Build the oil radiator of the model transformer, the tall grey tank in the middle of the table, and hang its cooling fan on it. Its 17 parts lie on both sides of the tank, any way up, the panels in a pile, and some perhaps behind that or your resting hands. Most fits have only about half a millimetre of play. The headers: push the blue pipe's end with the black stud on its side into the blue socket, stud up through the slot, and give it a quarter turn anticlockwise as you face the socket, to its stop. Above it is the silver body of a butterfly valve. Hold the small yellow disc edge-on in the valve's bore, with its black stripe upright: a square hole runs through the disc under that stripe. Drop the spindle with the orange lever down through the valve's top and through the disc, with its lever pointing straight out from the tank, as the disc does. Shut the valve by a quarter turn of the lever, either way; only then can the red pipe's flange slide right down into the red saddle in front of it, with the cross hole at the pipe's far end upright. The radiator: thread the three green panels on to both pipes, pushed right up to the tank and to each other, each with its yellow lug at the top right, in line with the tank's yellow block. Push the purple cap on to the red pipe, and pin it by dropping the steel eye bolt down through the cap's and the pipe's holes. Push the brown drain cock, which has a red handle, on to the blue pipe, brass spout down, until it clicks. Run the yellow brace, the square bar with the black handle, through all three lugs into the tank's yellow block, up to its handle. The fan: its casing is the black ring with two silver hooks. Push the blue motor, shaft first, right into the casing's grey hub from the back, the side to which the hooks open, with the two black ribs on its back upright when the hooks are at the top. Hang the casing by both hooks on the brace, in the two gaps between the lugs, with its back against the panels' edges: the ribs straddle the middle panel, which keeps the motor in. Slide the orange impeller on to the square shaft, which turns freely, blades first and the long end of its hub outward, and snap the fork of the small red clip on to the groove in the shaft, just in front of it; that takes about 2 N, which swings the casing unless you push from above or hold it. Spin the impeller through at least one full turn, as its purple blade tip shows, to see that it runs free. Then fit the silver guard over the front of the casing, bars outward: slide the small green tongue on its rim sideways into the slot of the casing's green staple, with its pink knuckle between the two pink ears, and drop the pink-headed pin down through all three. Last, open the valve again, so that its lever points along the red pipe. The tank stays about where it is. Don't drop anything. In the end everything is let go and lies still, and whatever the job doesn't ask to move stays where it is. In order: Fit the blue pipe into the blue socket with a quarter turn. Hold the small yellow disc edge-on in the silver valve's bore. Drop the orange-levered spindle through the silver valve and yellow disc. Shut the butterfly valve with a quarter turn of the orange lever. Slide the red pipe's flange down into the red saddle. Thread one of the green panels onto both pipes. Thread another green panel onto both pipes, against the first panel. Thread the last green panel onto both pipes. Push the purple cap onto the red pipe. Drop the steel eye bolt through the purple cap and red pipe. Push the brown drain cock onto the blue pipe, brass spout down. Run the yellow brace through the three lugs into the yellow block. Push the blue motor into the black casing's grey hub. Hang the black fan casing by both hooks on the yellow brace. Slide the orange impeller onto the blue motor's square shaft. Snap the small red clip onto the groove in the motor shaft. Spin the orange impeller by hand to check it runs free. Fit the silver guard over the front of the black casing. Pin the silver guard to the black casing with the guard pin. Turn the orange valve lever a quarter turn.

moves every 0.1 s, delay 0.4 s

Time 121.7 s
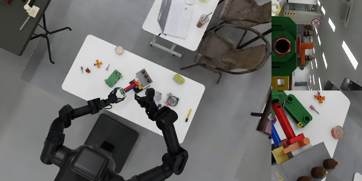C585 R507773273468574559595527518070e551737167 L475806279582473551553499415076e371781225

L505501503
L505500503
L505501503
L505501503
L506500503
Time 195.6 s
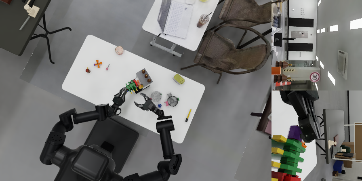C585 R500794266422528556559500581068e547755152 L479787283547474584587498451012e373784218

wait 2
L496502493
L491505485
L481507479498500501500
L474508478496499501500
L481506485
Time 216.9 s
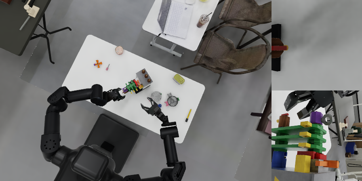C585 R515800259435538566573506568061e551750141 L471820275545587522450505586058e372754253

R530512484494510498500 L500476502491494497500
R531513483493510498493 L500476506492494496500
R531512484493510498494 L501476507491494496500
R531512484493510498500 L502476508491494497500
R531512484493510498495 L504475510492494497500
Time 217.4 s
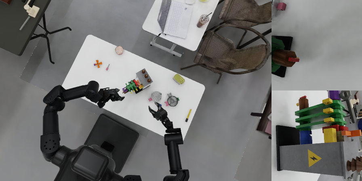C585 R531806252450548572585510552051e554745133 L470807272549587511443522579065e368751254

R531512484493510498500e500496489 L505475510491494496500
R531512485494510498500e499498490 L505475510491495496500e502487507
R532512484494511499500 L506476513491495496500e505486507
R533513483493511498500 L507475517492494497500
R532512484493510498500 L508476516491494497500
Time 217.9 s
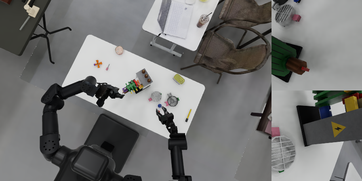C585 R547812244465558573593513534042e555740127 L472795274554584501438539568066e368747256

R531511484494510498500 L508480513493496497500
R533512484493511498500 L506485513494496498500
R532512483493511498500 L506486511494497498500
R532510485494510498500 L505489508496498499500
R533511484494510498500 L503492506498498499500
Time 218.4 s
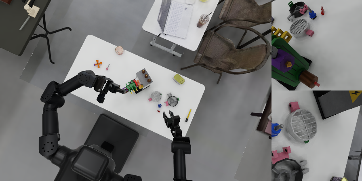C585 R563818236480567571598513515041e555738124 L475783280560580492435554554066e371742259

R532511485493511498500 L503494504498498499500
R531510485493511498500 L502497503
R531509486494510498500 L501499502
R532510486494510498500
R532511486494510498500
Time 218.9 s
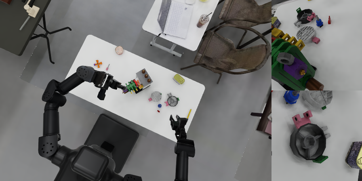C585 R579825228496576565599510494041e555737124 L477777284562577488435560546066e375740261

R530510487494510498500
R527508488495509498500
R519505493497506499500
R516504494497505499500
R514504494497505499500
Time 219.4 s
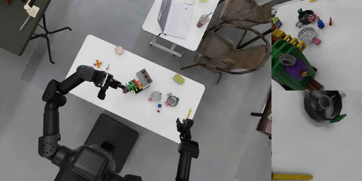C585 R595831220510583554597505475041e555739126 L478777285563577488434560545066e375740261

R513504495498505499500
R510503496498504499500
R508502496499503500500
R506501498
R506501498499502500500
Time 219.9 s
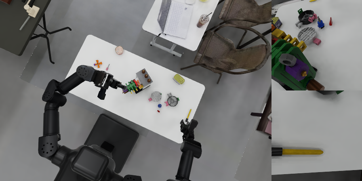C585 R604834215517586548594501465041e555741129 L478777285563577488434560545066e375740261

R506501498
R507502497499502499500
R506502497
R503501499
hold
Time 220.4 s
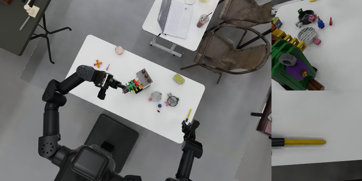C585 R608835214519587545592500461041e555742131 L478777285563577488434560545066e375740261

hold
hold
R501505502499500501500
R502510505500500502500
R503513508
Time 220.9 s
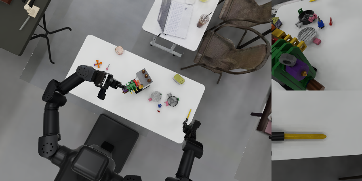C585 R610835213521587544591499459041e555742132 L478777285563577488434560545066e375740261

R504513507500501501500
R502508505
R502506505
R503507504
R501507504
R501506503
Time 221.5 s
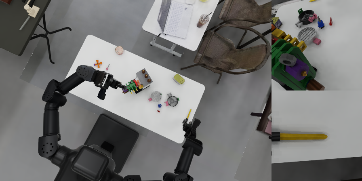C585 R611841216519588544591501459041e554746137 L478777285563577488434560545066e375740261

R502506503
R502506504
R501505503
R500502502501500501467
R500501500500500501467
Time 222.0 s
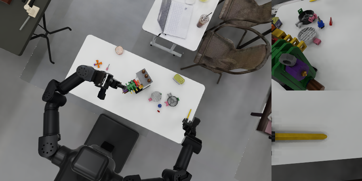C585 R611844217519588544591501459041e552748141 L478777285563577488434560545066e375740261

R501500500500500500478
R500500500500500500492
R500500500500500500493
R500500500500500500493
hold
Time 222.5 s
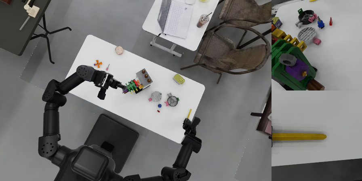C585 R612845218518588544591502459016e552749144 L478777285563577488434560545066e375740261

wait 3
R500492500
R500483500
R487474500502499499490
R472470500504497498490
R463480497504495498490
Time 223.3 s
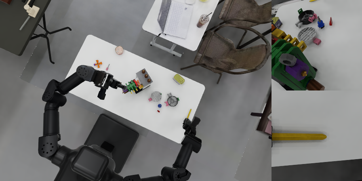C585 R612845218518588544591502459016e552749144 L478777285563577488434560545066e375740261

R462490497504496498490
R462495496504496498490
R475497497502497499490
R475497496502498500490
R470492499504498499490
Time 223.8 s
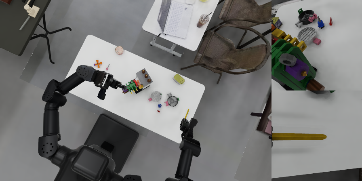C585 R601834219519585549592502462016e555742129 L478777285563577488434560545066e375740261

R463493498504496499490
R474497497502497499490
R475497497503498499490
R469494498504499500490
R462494497504498500490
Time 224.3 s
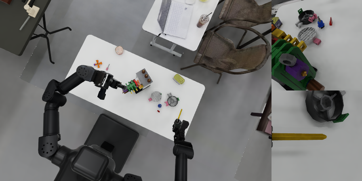C585 R586830219518581556594502466016e555737120 L478777285563577488434560545066e375740261

R474497497503498500490
R474497497503499501490
R470494498504500500490
R462493498504499501490
R474497497
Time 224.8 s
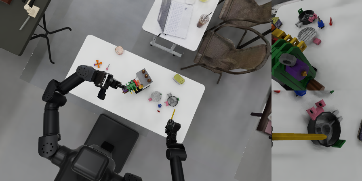C585 R571827218518576562595503469016e554732115 L478777285563577488434560545066e375740261

R475496498503500501490
R470493499505501501490
R461494497505500503490
R474497497503500502490
R475496498503501502490
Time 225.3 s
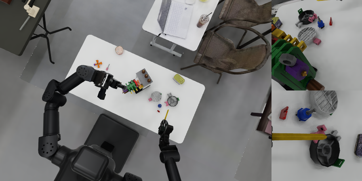C585 R557824218517572567595505470016e554731113 L478777285563577488434560545066e375740261

R470493499505502503490
R461493499505501504490
R474497498503500503490
R473496500503501503490
R469493500504503503490
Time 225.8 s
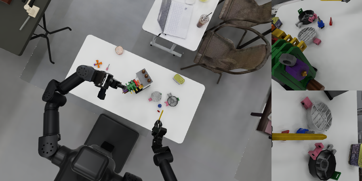C585 R543820218517567573594510469016e553731111 L478777285563577488434560545066e375740261

R460492501505502505490
R474496500503501504490e492515494
R474496500503502505490e491517494
R470494501504504505490
R462492501504504506490
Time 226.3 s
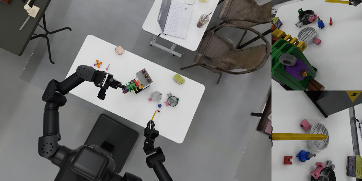C585 R528817218516562577593518467016e551736110 L478777285563577488434560545066e375740261

R474495501502503505490
R474495502502503506490
R470492504503504506490
R462491504504505508490
R475494502503503505490
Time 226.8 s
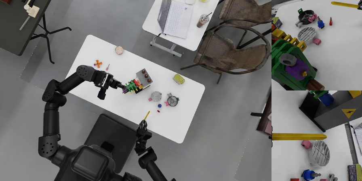C585 R513814218515558580589527464016e547746109 L478777285563577488434560545066e375740261

R475495505502503506490
R472493510502506507490
R464490512503506509490
R476493508502503507490
R479494512501503507490
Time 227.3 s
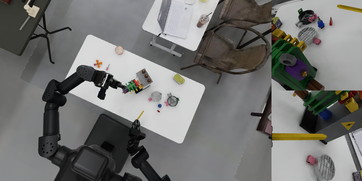C585 R500811220515556582584537459016e540756109 L478777285563577488434560545066e375740261

R476493518501506508490
R470490522501506510490e465532514
R480493514501504507490
R484493517501505507490
R482494523499506509490
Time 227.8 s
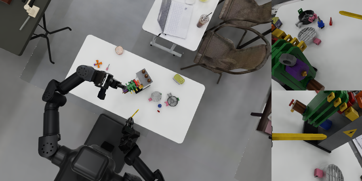C585 R487808226515555582574548453016e530769112 L478777285563577488434560545066e375740261

R477490529500506510490
R486492520501504506490
R487493521500503507490
R484494526499505509490
R482490531500506509490
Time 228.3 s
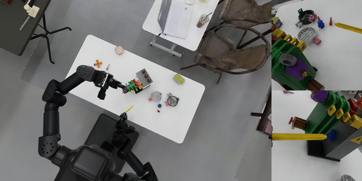C585 R476805234514558581563558448016e517780119 L478777285563577488434560545066e375740261

R488493521500504506490
R492494518500503506490
R493496518500504506490
R494494518500504505490
R495496515500503504490
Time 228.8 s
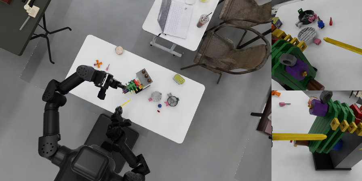C585 R467801247512560579548566442016e503787132 L478777285563577488434560545066e375740261

R497496513500502503490
R497498509500502503490e502499515
R501498507e509498513
R504499506
R507499506
